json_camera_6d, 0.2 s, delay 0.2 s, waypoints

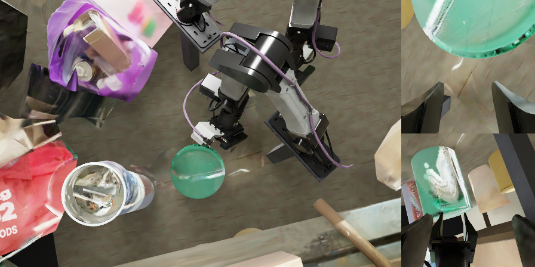R 225 -132 1088, -6 67 74, 79 49 -38, 87. L 70 30 1091, -28 75 60, -70 -59 41, 54. Camera 1320, 0 -16 -99
{"right": {"position": [0.225, -0.132, 1.088], "rotation": [0.614, -0.562, 0.555, 0.787, 0.487, -0.379], "gripper": 0.087}, "left": {"position": [0.070, 0.030, 1.091], "rotation": [-0.656, 0.310, -0.688, -0.702, -0.586, 0.405], "gripper": 0.054}}

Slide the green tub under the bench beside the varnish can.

{"right": {"position": [0.225, -0.132, 1.088], "rotation": [0.617, -0.558, 0.555, 0.784, 0.499, -0.370], "gripper": 0.087}, "left": {"position": [0.050, 0.024, 1.126], "rotation": [-0.483, 0.381, -0.788, -0.819, -0.516, 0.253], "gripper": 0.053}}
